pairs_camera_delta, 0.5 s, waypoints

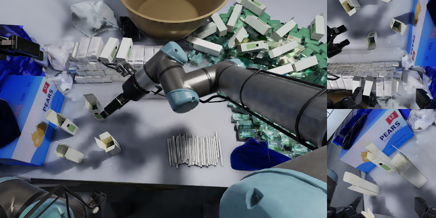R -188 6 662, -72 52 45, 27 -38 88, 88. L -342 -130 461, 4 -2 100, -100 -4 4, 88. Camera 756, -2 -43 -90

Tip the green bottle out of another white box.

R: position x=-13 y=-28 z=+69 rotation rx=+36.1 ry=-24.6 rz=-10.5
